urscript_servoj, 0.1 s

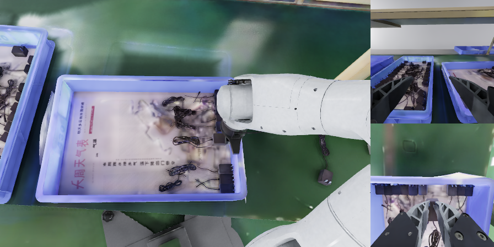R joints -116 55 89 -124 -105 -32 -32, 304 -296 144, -3 -8 -100, -94 34 0, 15. L joints 104 -70 -149 -118 -11 38 -73, 360 410 262, 90 -35 -25, -36 -93 -2, 79. Camera 145 -59 868, 31 -17 -93, -35 -93 5
servoj([-2.0176, 0.9546, 1.5508, -2.1567, -1.8371, -0.5601, -0.5510]) # right
rq_move(208) # right
servoj([1.8127, -1.2274, -2.5981, -2.0606, -0.1871, 0.6585, -1.2788]) # left
rq_move(0) # left

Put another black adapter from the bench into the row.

servoj([-2.0335, 0.9543, 1.5521, -2.1551, -1.8375, -0.5634, -0.5368]) # right
rq_move(230) # right
